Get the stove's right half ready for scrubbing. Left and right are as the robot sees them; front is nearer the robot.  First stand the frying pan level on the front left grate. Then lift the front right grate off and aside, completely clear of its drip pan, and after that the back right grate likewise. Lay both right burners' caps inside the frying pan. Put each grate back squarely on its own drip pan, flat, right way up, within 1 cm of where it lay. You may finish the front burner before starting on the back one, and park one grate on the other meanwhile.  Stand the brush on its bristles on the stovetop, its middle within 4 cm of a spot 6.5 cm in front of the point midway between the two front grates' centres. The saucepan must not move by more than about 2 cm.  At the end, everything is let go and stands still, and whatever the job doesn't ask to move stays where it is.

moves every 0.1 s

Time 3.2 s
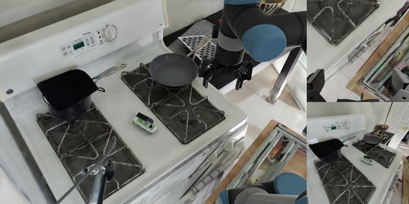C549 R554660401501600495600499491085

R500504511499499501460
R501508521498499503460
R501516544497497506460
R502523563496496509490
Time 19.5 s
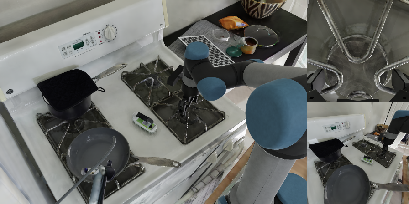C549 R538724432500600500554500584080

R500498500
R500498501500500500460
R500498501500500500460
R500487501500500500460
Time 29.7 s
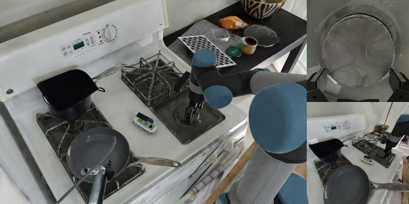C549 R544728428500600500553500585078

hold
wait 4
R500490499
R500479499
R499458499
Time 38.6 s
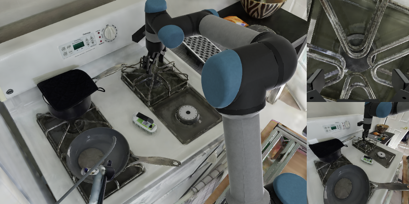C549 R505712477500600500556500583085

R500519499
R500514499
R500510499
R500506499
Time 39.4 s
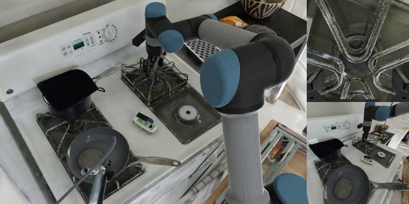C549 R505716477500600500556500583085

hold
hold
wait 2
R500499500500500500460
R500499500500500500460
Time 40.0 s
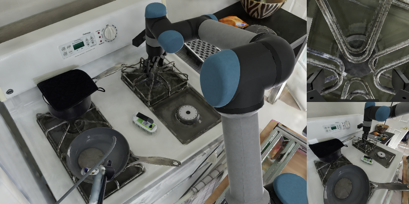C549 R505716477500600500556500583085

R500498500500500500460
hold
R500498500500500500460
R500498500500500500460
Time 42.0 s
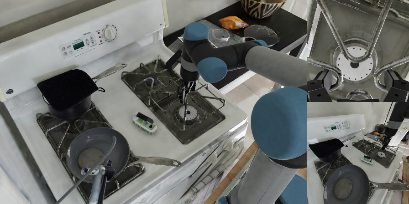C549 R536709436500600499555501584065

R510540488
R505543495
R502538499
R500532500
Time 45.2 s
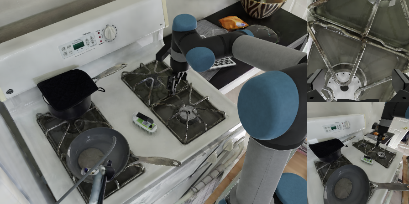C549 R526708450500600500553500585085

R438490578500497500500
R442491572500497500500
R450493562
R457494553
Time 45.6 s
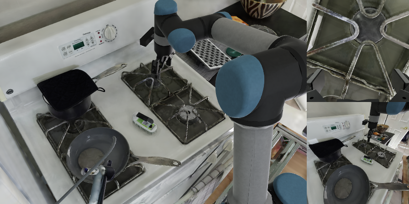C549 R512706468500600500551500586085

R467495541500498500500
R474496531
R483497520
R489498512
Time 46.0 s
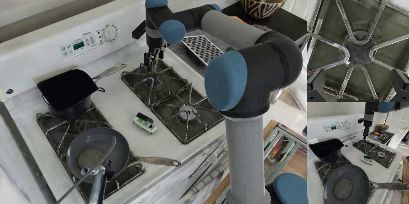C549 R505705476500600500550500587085

R494498506
R496498503
R498499501
hold
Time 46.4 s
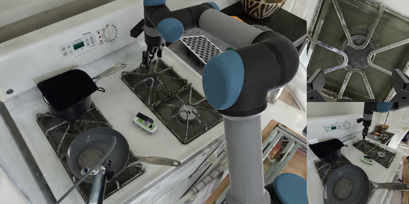C549 R504704477500600500549500587085

hold
hold
hold
hold
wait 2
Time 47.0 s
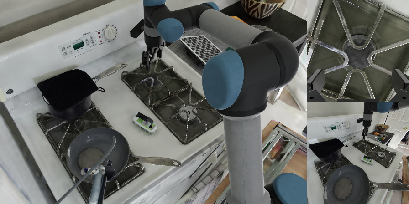C549 R504705477500600500549500587085

hold
R500498500
R500498500
R500498500
R500508500
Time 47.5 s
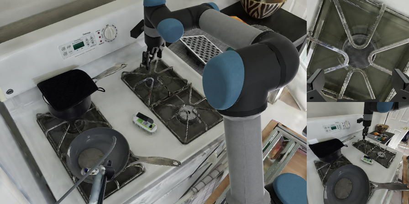C549 R504705477500600500549500587085

R500518500
R500529500
R500538500
R501542500
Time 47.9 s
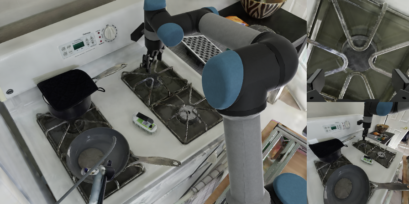C549 R504709477500600501549500587085

R501542500
R501539499
R501536499
R501531500
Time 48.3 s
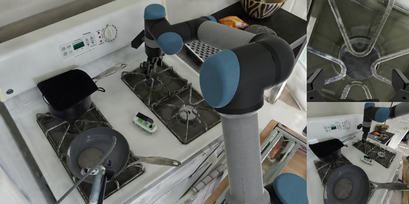C549 R504718477500600501549499587085

R501527500
R500521500
R500516500
R501512500
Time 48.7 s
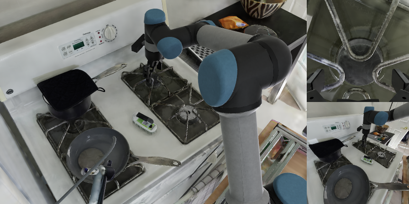C549 R504722477500600501549499587085

R501509500
R501507500
R501506500
R500504500
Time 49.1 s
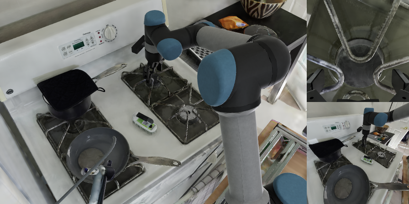C549 R504723477500600500549500587085

R500502500
hold
hold
hold
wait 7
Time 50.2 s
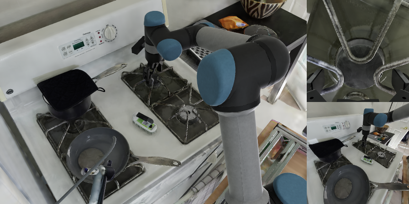C549 R504724477500600500549500587085

R500498500500499500460
R500498500500499500460
R500498500500499500460
R500498500
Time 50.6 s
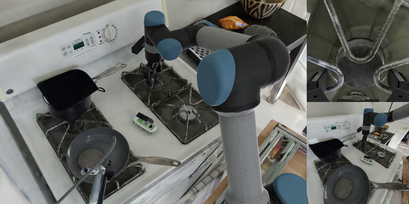C549 R504724477500600500549500587075

R500498500500500500460
R500499500500500500460
R500488500500500500460
R500478500500500500460
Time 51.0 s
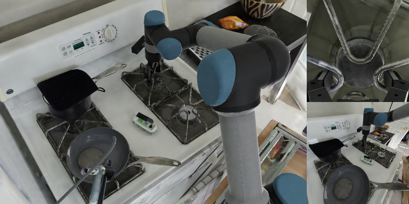C549 R504724477500600499549500587064

R500463500
R500450500
R506451492
R512455484
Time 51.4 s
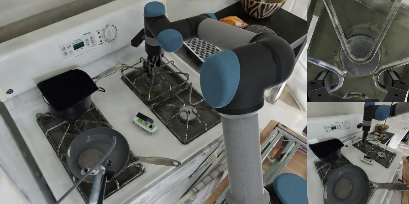C549 R504713476500600499548500587064

R526468467
R537479452
R547489439
R554495430
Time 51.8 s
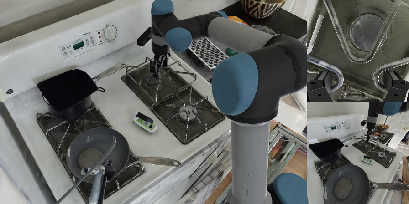C549 R512707466500600499548500588064

R557499425
R559500423
R556501426
R553502430
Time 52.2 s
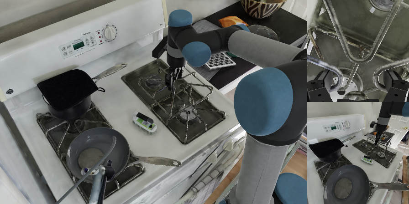C549 R526706448500600499548500588064

R545506439
R539510448
R528519463
R518528476
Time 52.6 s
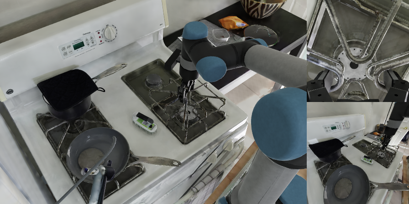C549 R536708435500600499548500588064

R510529487
R505527494
R502520498
R501514499
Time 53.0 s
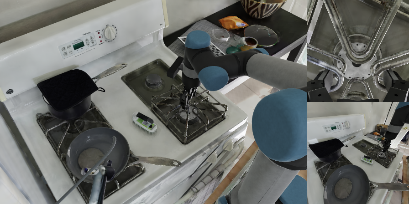C549 R537713433500600500548500588064

R501510500
R501507500
R500505500
R500504500
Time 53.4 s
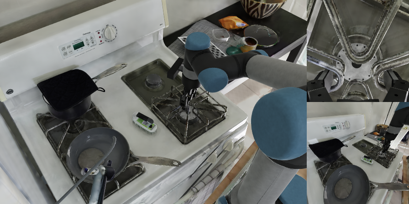C549 R538715433500600500548500588064

R500504500
R500503500
hold
hold
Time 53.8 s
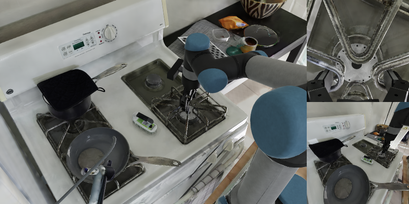C549 R538716433500600500548500587064

hold
hold
R500499500501500500514
R500500500501500500507
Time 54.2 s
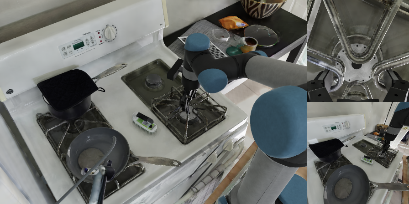C549 R538716433500600500549500587064

R500502500501500500507
R500503500500500500507
R500504500500500500507
R500504499
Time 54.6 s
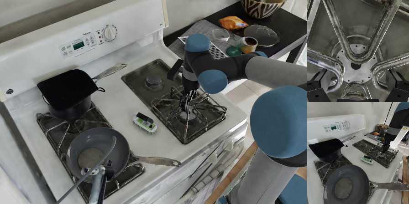C549 R538717433500600500549500587071

R500504499
R500503499
R500503499
R500502499
R500502499
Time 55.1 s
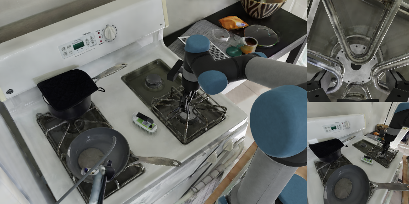C549 R538717433500600500549500587071

hold
hold
hold
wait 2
R500488500500500500514
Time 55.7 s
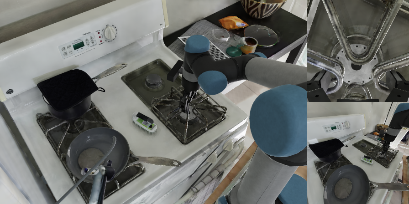C549 R538718433500600500549500587071

R499477500500500500514
R493467509500500500514
R487459518501500500514
R472466537501501500506
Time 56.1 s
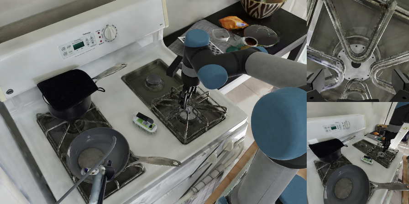C549 R536712435500600500549500587085

R460474554
R448484570501502500500
R439491581500503500500
R436495585
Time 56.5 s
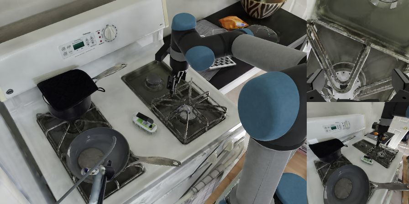C549 R525707450500600500550500587085

R435497586
R440503579500503500500
R445509571
R457519555
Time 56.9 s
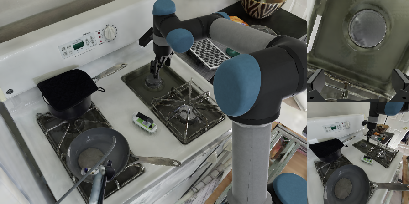C549 R511707469500600500552500585085

R468527542
R479528527
R488527516
R493519509
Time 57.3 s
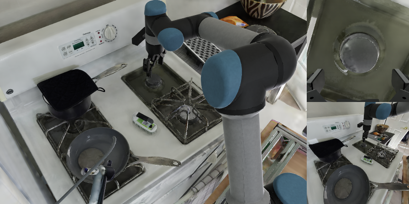C549 R505714476501600500553500585085

R496512505
R497506503
R498502502
hold
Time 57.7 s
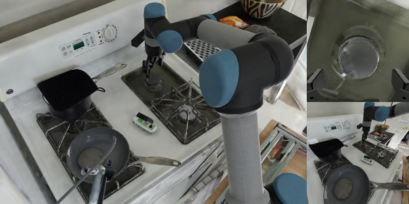C549 R504716477501600500553500585085

hold
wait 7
R500509500
R500518500
R499525500
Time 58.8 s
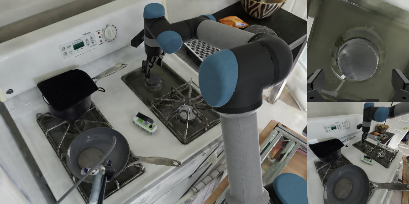C549 R504718478500600500553500585085

R499531500
R499530500
R500527499
R500522499
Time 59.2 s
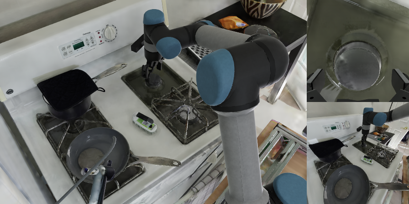C549 R503724478500600500553500585085

R501517499
R501512498
R501508498
R501505498
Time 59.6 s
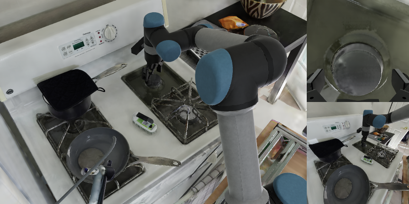C549 R503727478500600500553500585085

R501504499
R501503499
R500503499
R500502499
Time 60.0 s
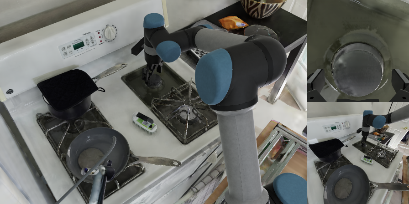C549 R503727478500600500553500585085

hold
hold
hold
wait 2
R500499500500500501468
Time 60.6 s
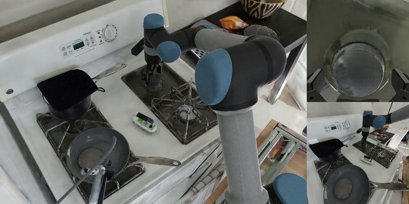C549 R503728478500600500553500585085

R500499500500500501468
R500499500500500501468
R501498501
R501498501501500500478
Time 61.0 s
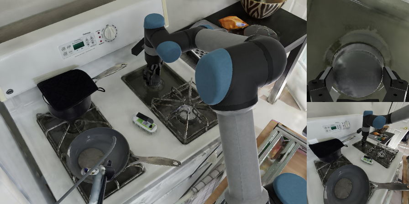C549 R503728478500600500553500585061

R501497501500500500491
R501498500500500500491
R501497500500500500491
R501498500
R501498500
R501498500
R501498500
R501498500
R501498500
R501498501
R500498501
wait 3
R499489501
R500479501
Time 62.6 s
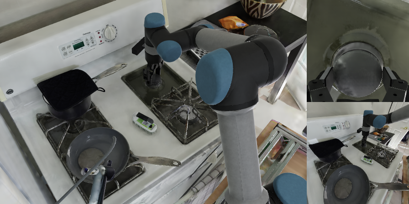C549 R504726478500600500553500585061

R500459500
R500442500
R498434493
R497430487
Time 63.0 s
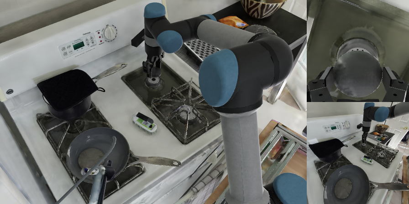C549 R504717478500600500553500585061

R493443467500495500490
R489456449500491500490
R484471427500486500490
R481483411500483500490
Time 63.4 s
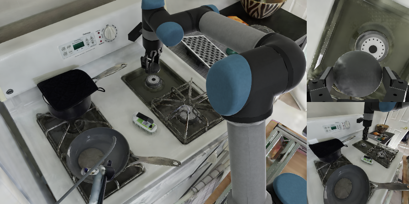C549 R501702467500600500547500588061

R478491399500481500490
R476496394500480500490
R473498391500479500490
R471500390500479500490
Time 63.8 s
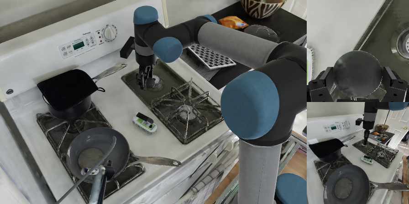C549 R496700443500600500532500595061

R468500391500479500490
R466501391500479500490
R463502392500480500490
R461502393500480500490
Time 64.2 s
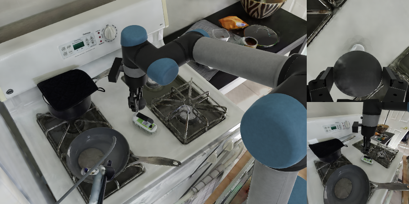C549 R488700417499600500516500599061

R459503395500480500490
R458503397500480500490
R460507404500481500490
R463511411500481500490
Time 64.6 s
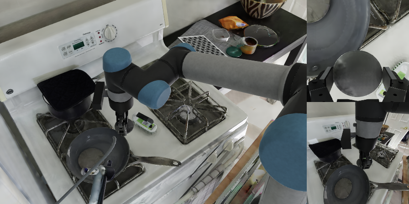C549 R478700392499600500499500600061

R470524428500485500490
R477536444500489500490
R485544462500494499490
R491548476500497499490
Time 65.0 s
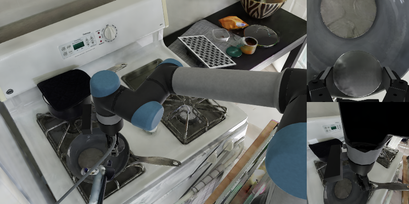C549 R472706378499600500489500599061

R495542487
R498536493
R499526496
R500518497
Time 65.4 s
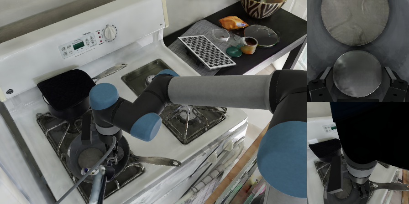C549 R471714376499600501488499599061

R500512498
R500508498
R500506498
R500503499
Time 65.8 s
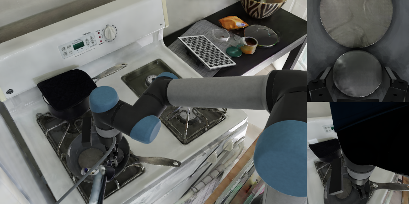C549 R471716375500600500488500599061

hold
hold
hold
hold
R501499500500500500524
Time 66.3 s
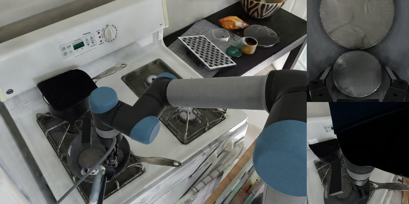C549 R470717375500600500488500599061

R501499500500500500524
R501488500500500500524
R501476500500500500524
R506460505500500500519
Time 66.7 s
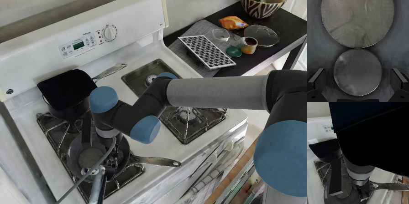C549 R471716375500600500488500599083

R511446510500501500500
R527449525500506500500
R542457538500511501500
R560469553500516501500
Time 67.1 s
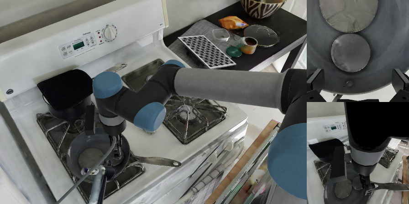C549 R476705380500600500492500600085

R573479564500519501500
R582487571500521501500
R588491575500522500500
R590493577500522500500
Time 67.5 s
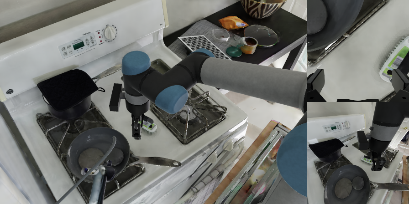C549 R492702394500600500507500600085

R592494577500523500500
R590495575500522500500
R588495573500522500500
R580496566500520500500
